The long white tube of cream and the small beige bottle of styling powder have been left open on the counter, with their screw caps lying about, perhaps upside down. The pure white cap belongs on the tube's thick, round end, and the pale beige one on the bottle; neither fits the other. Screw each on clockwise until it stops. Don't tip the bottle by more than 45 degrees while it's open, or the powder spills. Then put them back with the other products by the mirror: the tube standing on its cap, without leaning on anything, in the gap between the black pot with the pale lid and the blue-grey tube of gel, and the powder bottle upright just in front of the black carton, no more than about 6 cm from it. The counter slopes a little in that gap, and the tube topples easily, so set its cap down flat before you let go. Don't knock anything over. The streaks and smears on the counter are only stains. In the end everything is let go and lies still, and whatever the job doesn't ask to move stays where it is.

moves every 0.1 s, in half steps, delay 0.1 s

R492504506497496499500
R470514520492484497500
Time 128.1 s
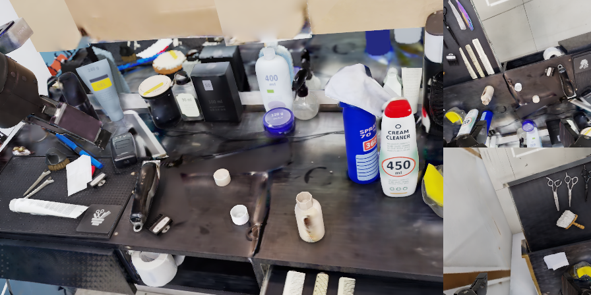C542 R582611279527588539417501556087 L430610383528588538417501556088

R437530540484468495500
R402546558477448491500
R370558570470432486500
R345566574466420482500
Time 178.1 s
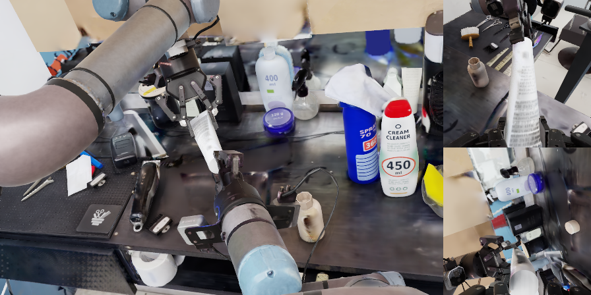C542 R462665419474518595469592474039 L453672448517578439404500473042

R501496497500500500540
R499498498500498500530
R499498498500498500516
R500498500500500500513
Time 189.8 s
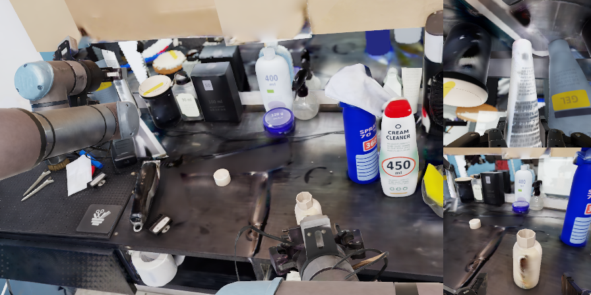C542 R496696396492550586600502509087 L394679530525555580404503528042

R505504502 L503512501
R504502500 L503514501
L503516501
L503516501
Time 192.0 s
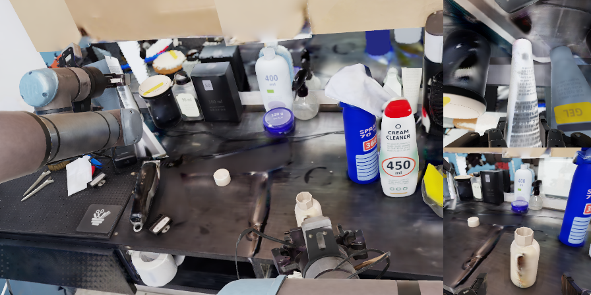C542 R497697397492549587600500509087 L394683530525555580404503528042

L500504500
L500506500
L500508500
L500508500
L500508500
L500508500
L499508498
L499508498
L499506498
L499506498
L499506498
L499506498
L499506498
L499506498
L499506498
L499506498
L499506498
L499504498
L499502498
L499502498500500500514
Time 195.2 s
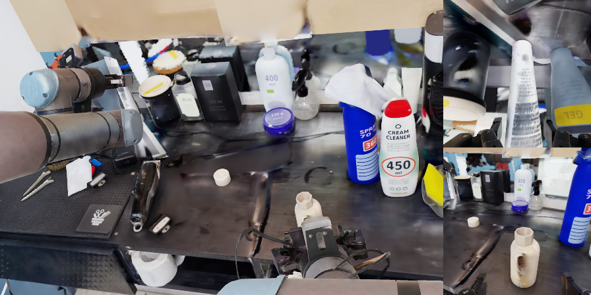C542 R497697397492549587600500509087 L394684530525555579404503528054

hold
L497498490
L493496479
L493496479
L491492471
L490490467
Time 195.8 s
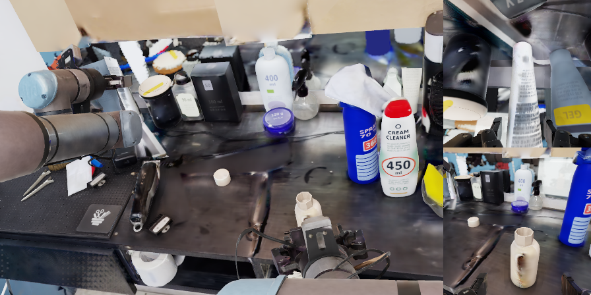C542 R497697397492549587600500509087 L394683528525555579404503528054

L487488462
L485486458
L485486458
L483486459
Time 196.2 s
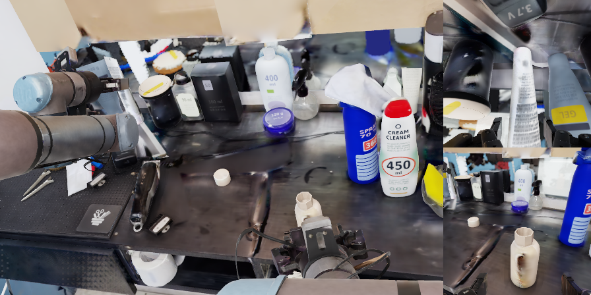C542 R497697397492549587600500509087 L393682524525555579404503528054

L485486463
L488484464500500500534
L490478463500500500534
L491476462502500499534
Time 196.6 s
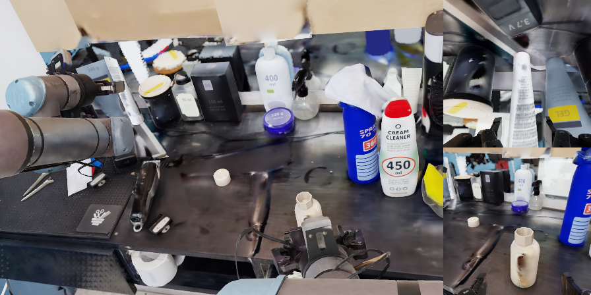C542 R497697397492549587600500509087 L391680519525555579404503528054

L493472461502500499534
L493470461500500500527
L493470461500500500512
L494474467
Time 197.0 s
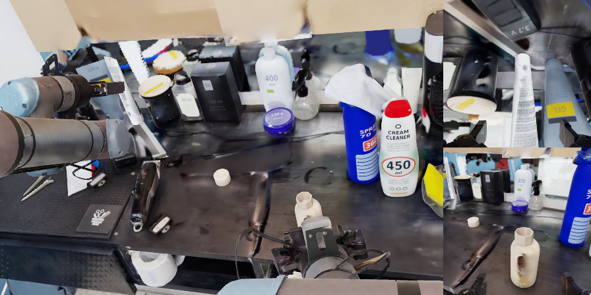C542 R497697397492549587600500509087 L391677514525555580404503528088

L496482475
L497488486
L498494492
L498498496
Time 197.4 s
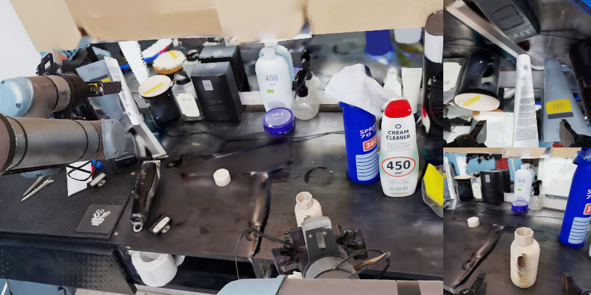C542 R497697397492549587600500509087 L390674511525555580404503528088

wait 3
L504502500
L519510497493500499500
L544524493484502499500
L576540485473504500500
L609554475462506502500
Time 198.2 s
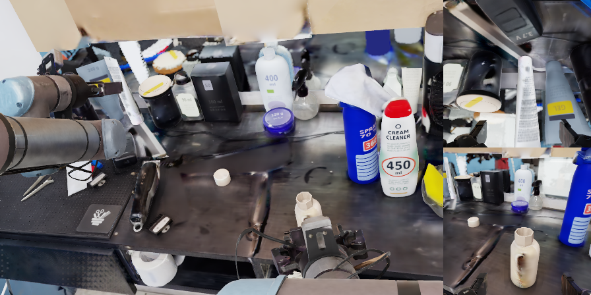C542 R497697397492549587600500509087 L392675510525557578404504528088

L636564463454506502500
L657574447446506505500
L673580425439508509500
L681582406434508512500
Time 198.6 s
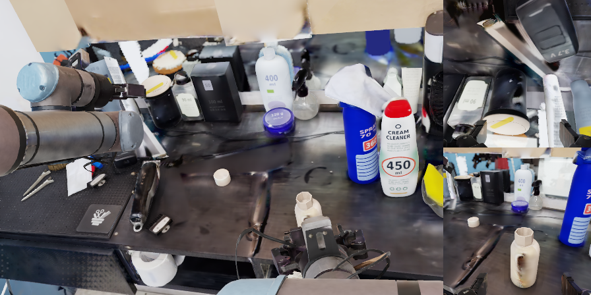C542 R497697397492549587600500509087 L407683506527570566405508530088

L680580383431508518500
L676574365430508521500
L665566349431508527500
L650554338434508530500
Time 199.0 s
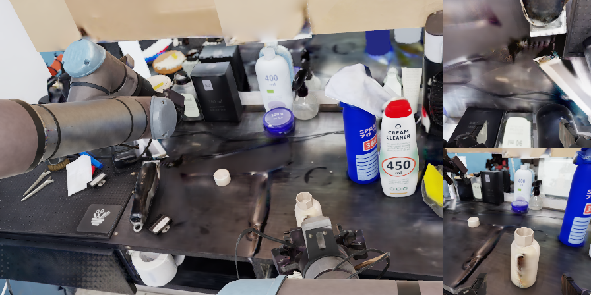C542 R497697397492549587600500509087 L428693494524587543405511530088

L632542334438508532500
L612530338445508533500
L592518348451508532500
L574510365459508530500
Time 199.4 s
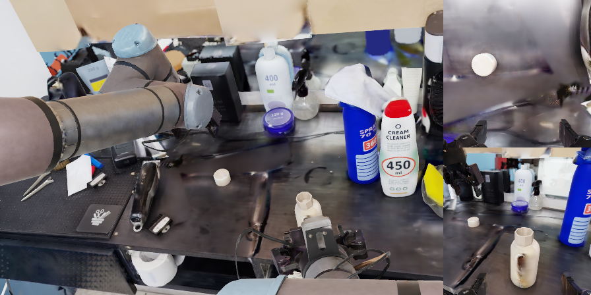C542 R497697397492549587600500509087 L444699475513598517405507531088

L556504387468506526500
L540500416476504519500
L524498447486502512500
L516498469492502506500
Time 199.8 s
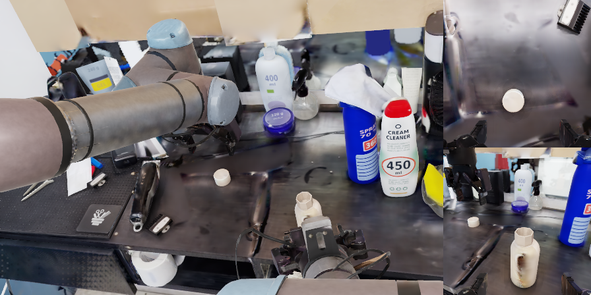C542 R497697397492549587600500509087 L452700460502600503406501533088

L508498485
L505498493
L503498496
hold
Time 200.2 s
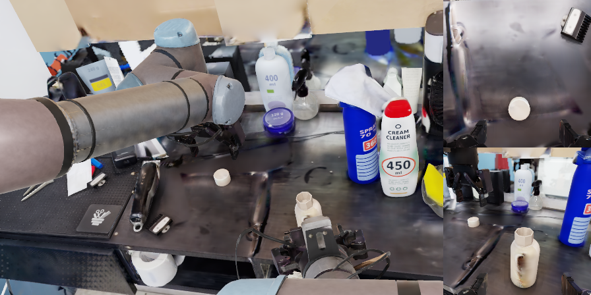C542 R497697397492549587600500509087 L453700458500600500406500533088

hold
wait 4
R501508511 L501510497500500500467
R502514521 L501522493500500500467
R502520530 L499534489500500500467
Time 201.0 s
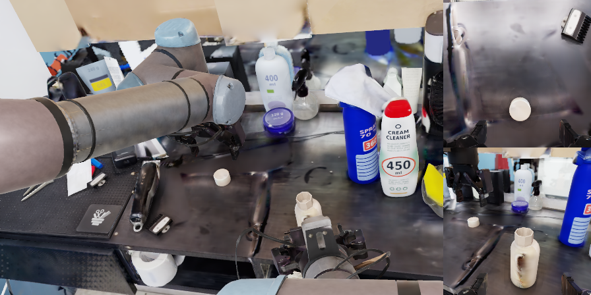C542 R497697397492549587600500509087 L453700457500600500406500534088

R501528536 L499544485
R502530539 L498550483498500501473
R502528535 L498546483498500501489
R501528536 L498542488
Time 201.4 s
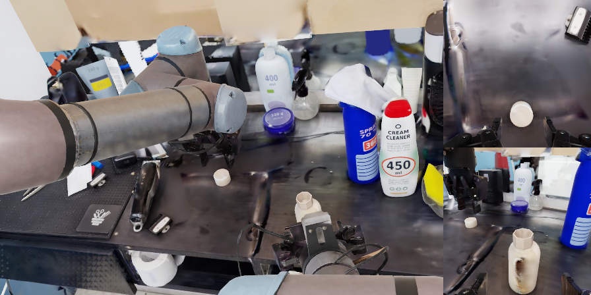C542 R497699401492549587600500509087 L453704456500600500406500534055

R499528537 L498536492
R497528538 L497534495
R496530540 L498532496
R496530540 L499532498
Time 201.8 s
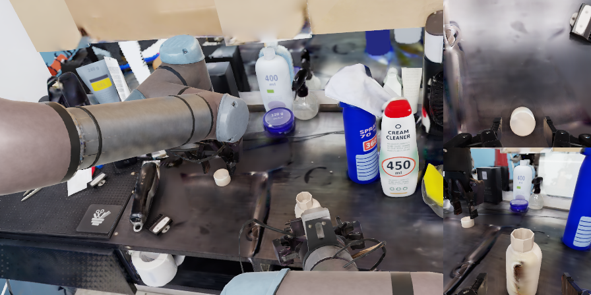C542 R497702405492549587600500509087 L453708455500600500406500534055

R495530543 L499532498
R496524531 L499526498
R498520526 L499524498
R499516519 L499522498
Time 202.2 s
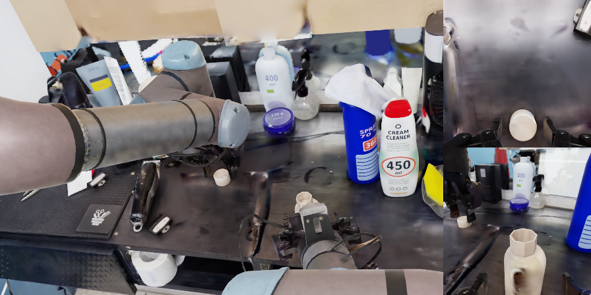C542 R497705410492549587600500509087 L453710455500600500406500534055

R498512513 L499518498
R499510507 L499514498
R500508504498500501460 L499510498500498500460
R499508503498500501460 L499508498500498500460
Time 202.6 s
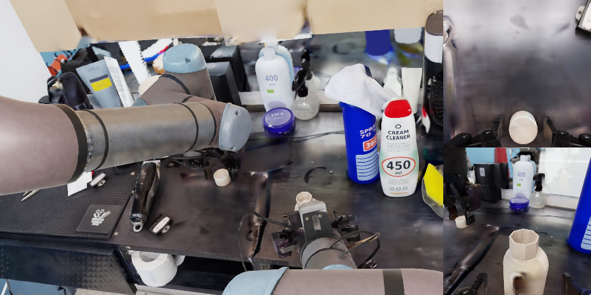C542 R497706412492549587600500509087 L453712455500600500406500534055

R500506500498500501460 L499506498500498500460
R500506500 L499504498
R500506500500500500460 L500502500500500500460
R500504500500500500460 L500500500500500500466
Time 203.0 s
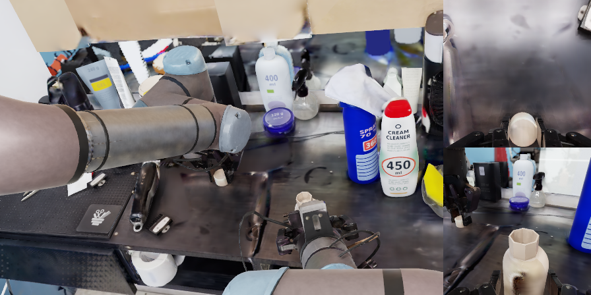C542 R497706412492550587600500509054 L453713455500600500406500533035

R500502500500500500460 L500500500500500500466
R499502498500500500460 L500500500500500500466
R499502498500500500460
hold
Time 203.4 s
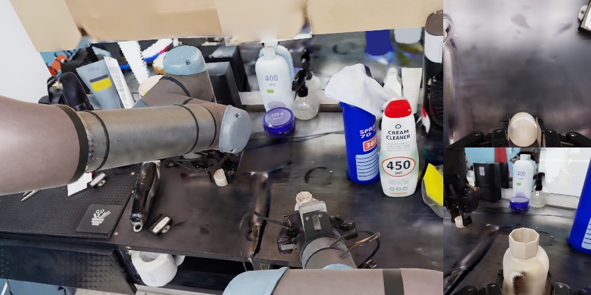C542 R497706412492549587600500509047 L453713455500600500406500533035

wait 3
R499496498 L500488500
R499488498 L500476500
R499482498 L500466500
R499480498 L500454500
R498476501 L503444501
R496476502 L503442501
R496476502 L504442500
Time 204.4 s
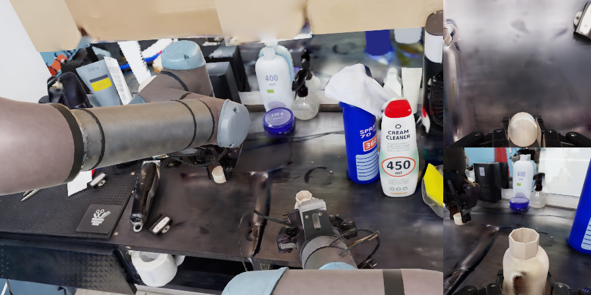C542 R497705412492550586600500509047 L453709454500600500406500533035

R496478502 L504442500
R497478504 L504442500
R497482504 L503452501
R497482504 L504452500
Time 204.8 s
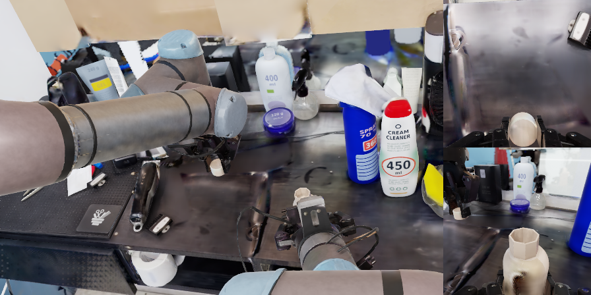C542 R496704412492550586600500509047 L453703454500600500406500533035

R496482505 L506452499
R494480505 L508448498
R494480505 L509446495
R494480505 L509446495
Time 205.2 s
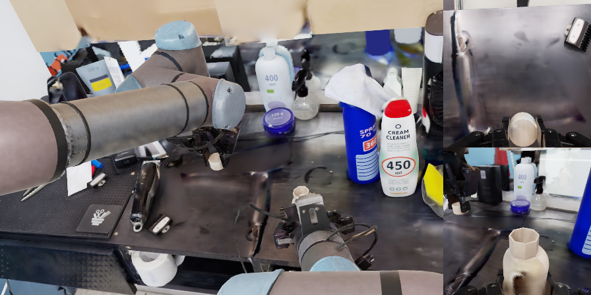C542 R496703413492550586600500509047 L453699454500600500406500533035

R494480505 L507448496
R496480505 L507452496
R496482505 L507456496
R496482505 L505458497
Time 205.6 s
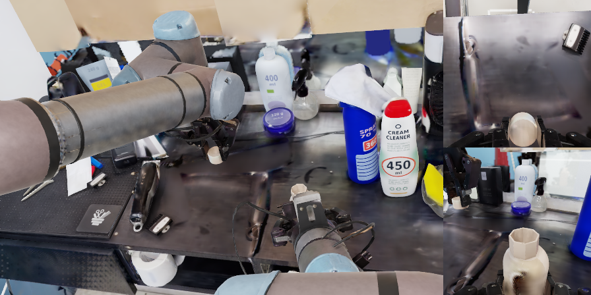C542 R495702413492550586600500509047 L454694453500600500406500533035

R496482505 L506462499
R497484504 L506464499
R497484504 L506466499
R497484504 L506468499
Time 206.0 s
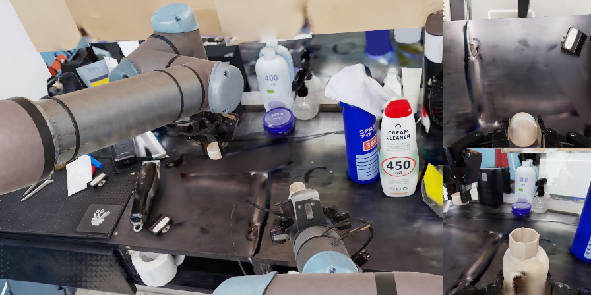C542 R495701414492550586600500509047 L455690453500600500406500533035

R497486504 L504470498
R497486504 L504474498
R497486504 L504476498
R499486503 L504476498
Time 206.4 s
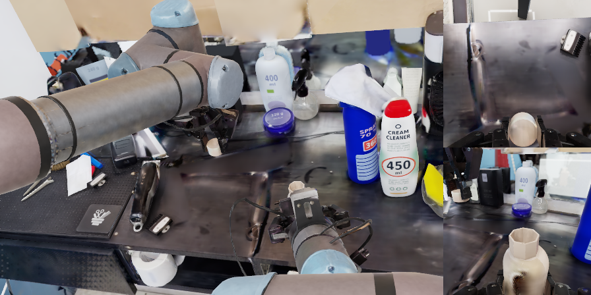C542 R494700414492550586600500509047 L455688452500600500406500533035

R499486503 L504478500
R499486503 L503478501
R499488503 L503480501
R499492503 L503482501
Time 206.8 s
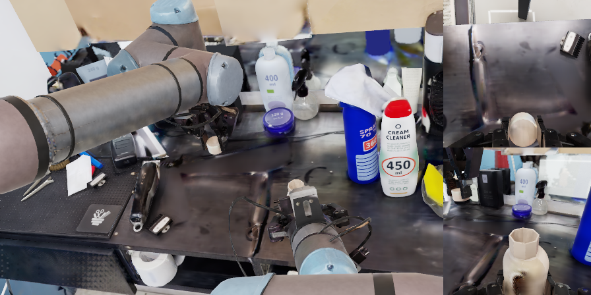C542 R494699414492550586600500509047 L456686452500600500406500533035

R498494501 L503482501
L503482501
L502482499
L502482499
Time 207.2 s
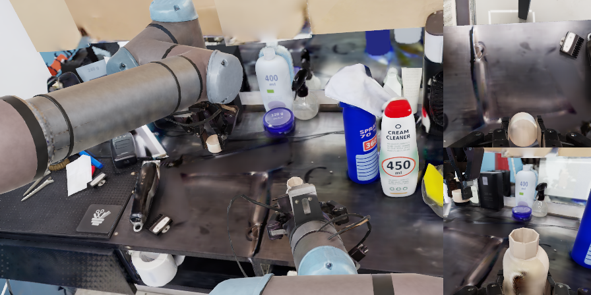C542 R494698414492549587600500509047 L456685452500600500406500533035

R500502500 L502482499
R500502500 L503482501
R498500501 L503482501
L503482501
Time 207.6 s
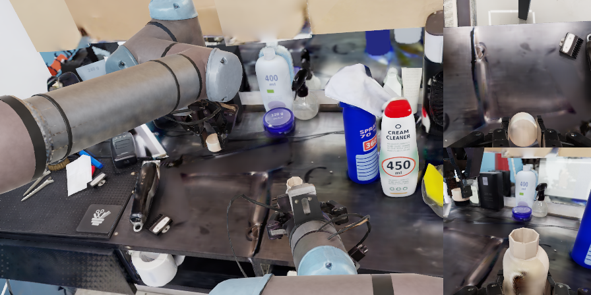C542 R494698414492549587600500509047 L456684452500600500406500533035

L503484501
L503486501
L503488501
L500488500
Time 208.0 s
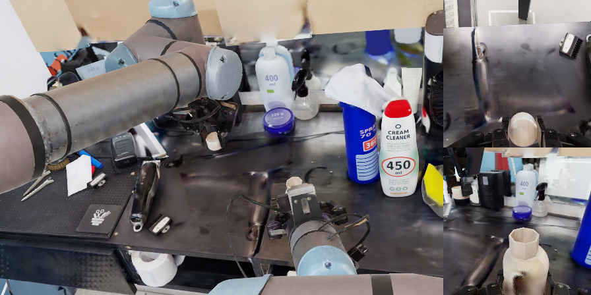C542 R494698414492549587600500509047 L456683452500600500406500533035

L500490500
L500492500
hold
hold
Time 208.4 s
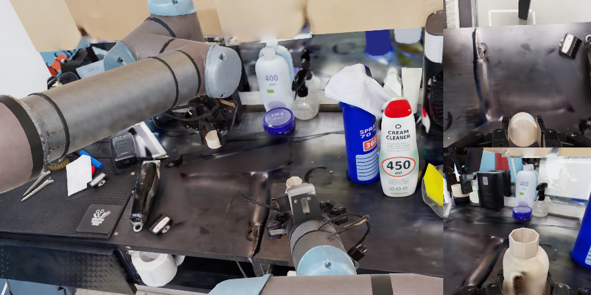C542 R494698414492549587600500509047 L456682452500600500406500533035

hold
L527498483
L590484439
L668466376
L728452314
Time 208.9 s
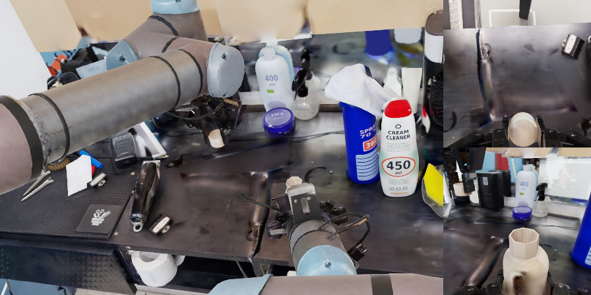C542 R494698414492549587600500509047 L460680449500600500406500533035

L694458336
L690458320
L648466344
L604476385
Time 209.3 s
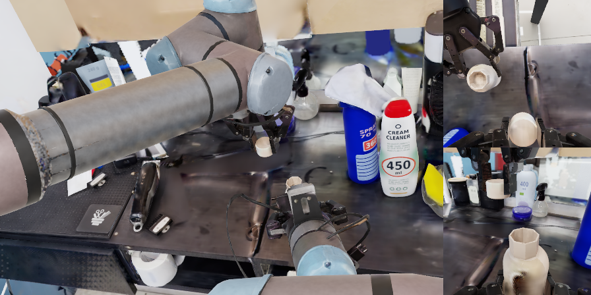C542 R494698414492549587600500509047 L485675430500600500406500533035

L566486423
L534494457
L516500478
L506502490
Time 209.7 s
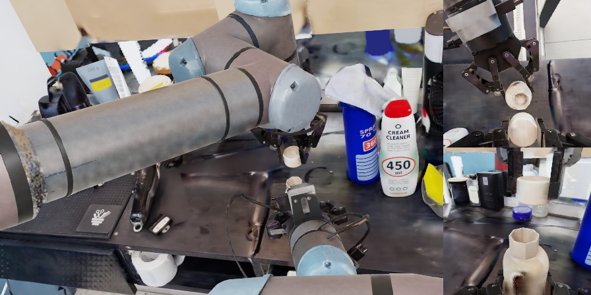C542 R494698414492549587600500509047 L495672419500600500406500533035

L502504495
hold
L496502502
L497502504
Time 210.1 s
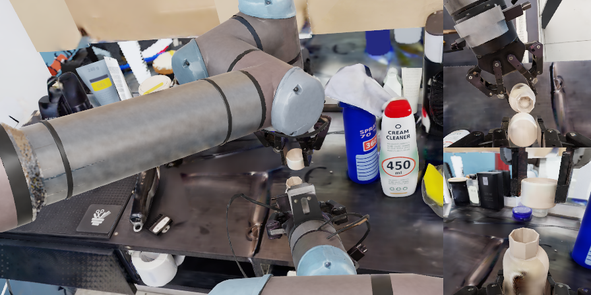C542 R494698414492549587600500509047 L496672417500600500406500533035

L497500504
L497500504
L497500504
hold
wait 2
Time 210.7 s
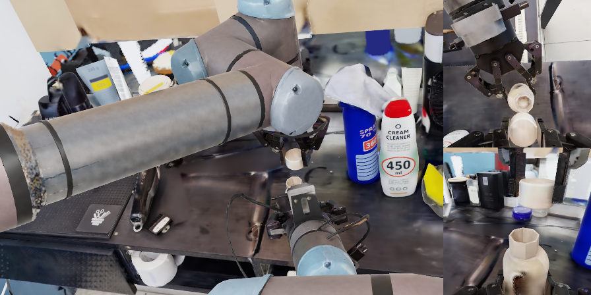C542 R494698414492549587600500509047 L495672418500600500406500533035

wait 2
L497506490
L493510481
L489514474
L487514471
L487514471
L489512474
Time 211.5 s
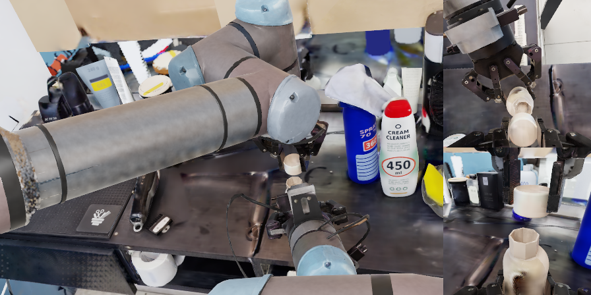C542 R494698414492549587600500509047 L494674416500600500406500533035

L493516481
L495518487
L498518492
L500518496
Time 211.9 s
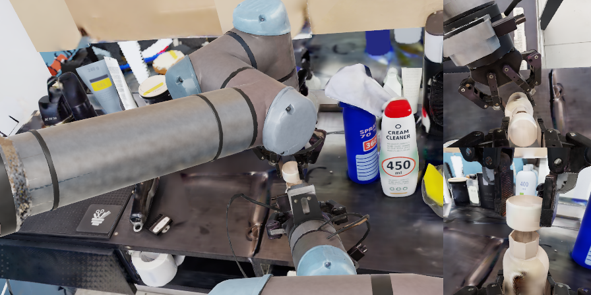C542 R494698414492549587600500509047 L493676413500600500406500533035

L501516497
L501516497
L501518497
L501518497
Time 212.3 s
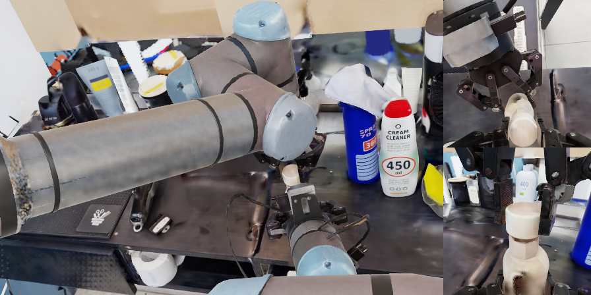C542 R494698414492549587600500509047 L493678413500600500406500533035

L501516497
L501516497
L499512498
L499510498
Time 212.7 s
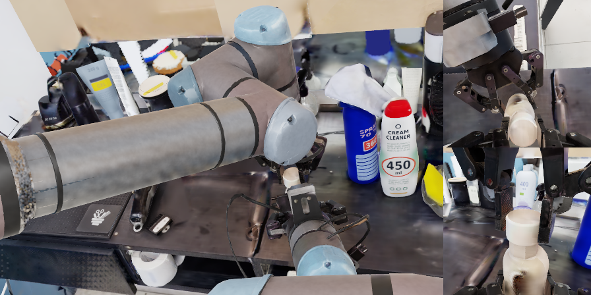C542 R494698414492549587600500509047 L493679413500600500406500533035

L499510498
L499510498
L499510498
L499510498
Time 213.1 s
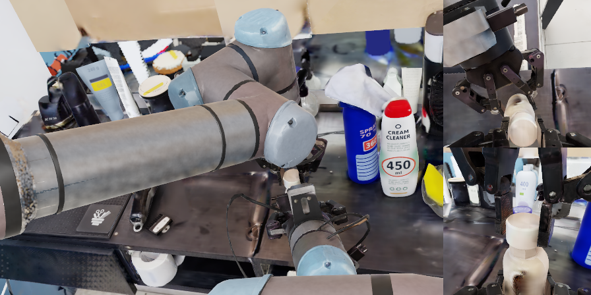C542 R494698414492549587600500509047 L493680413500600500406500533035

L499510498
L499510498
L499512498
L499512498
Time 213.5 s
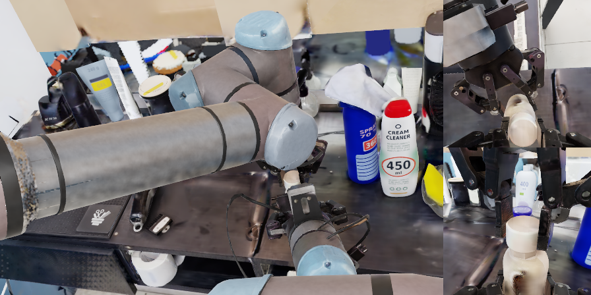C542 R494698414492549587600500509047 L493681413500600500406500533035

L499512498
L499512498
L499512498
L499510498
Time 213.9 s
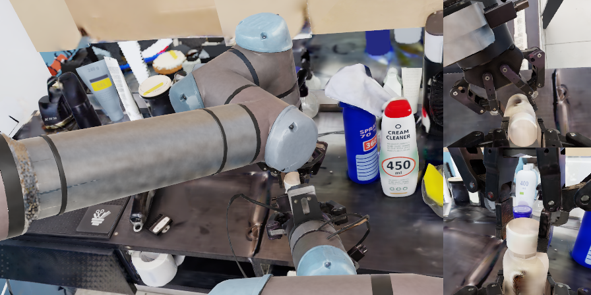C542 R494698414492550586600500509047 L493682413501600500406500533035

L499508498
L499508498498512501490
L499508498499526503490
R501496502 L499508498499526503490
